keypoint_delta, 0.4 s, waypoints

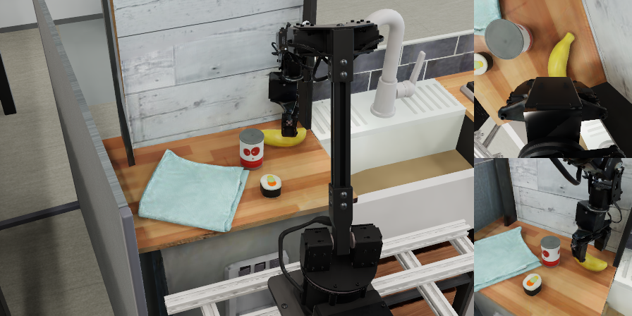R 89 653 897, 0 100 -2, 10 3 99, 50. Camera 710, 0 63 77, 100 1 0

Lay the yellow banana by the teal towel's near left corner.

R484533505503501505502498506
